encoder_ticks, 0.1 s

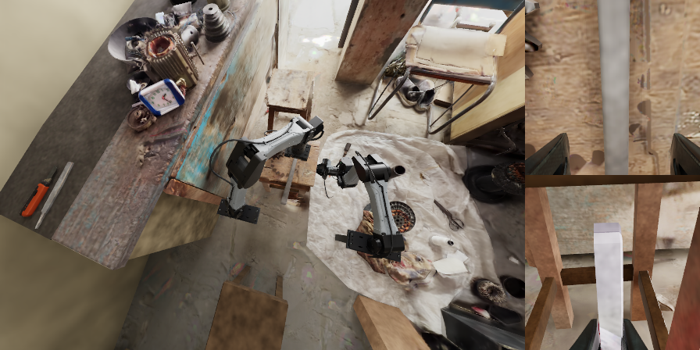R joints 19 171 73 75 -69 -21, 356 -24 -146, 2 99 -15, 100 -2 -1, 14. L joints -36 116 93 -67 0 -33, 311 85 71, 0 0 -100, -6 -100 -1, 56. Camera -15 85 804, 26 18 -95, 24 -96 -12
2261,3994,2876,2902,1268,1807,14,1640,3369,3101,1290,2043,1678,56

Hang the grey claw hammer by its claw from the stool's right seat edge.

2267,4015,2892,2876,1291,1788,0,1640,3369,3101,1290,2043,1678,55
